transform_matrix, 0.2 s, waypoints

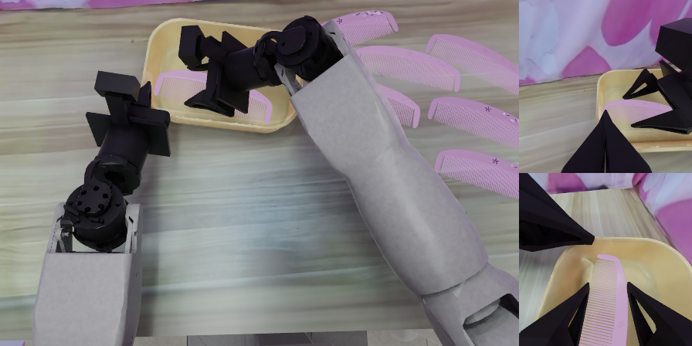R 533 168 37, 6 78 -63, 99 -10 -3, 58. L 508 230 79, 90 -15 -41, -17 -99 -1, 0. Camera 287 100 624, 17 -5 -98, -3 -100 5
right matrix: 0.089 0.994 0.057 0.533 0.623 -0.101 0.776 0.168 0.777 -0.033 -0.628 0.037; gripper: 0.058
left matrix: 0.402 -0.169 0.900 0.508 -0.074 -0.986 -0.152 0.230 0.912 -0.006 -0.409 0.079; gripper: 0.000

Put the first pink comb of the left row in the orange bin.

right matrix: 0.098 0.993 0.060 0.537 0.635 -0.108 0.765 0.157 0.766 -0.037 -0.641 0.024; gripper: 0.047
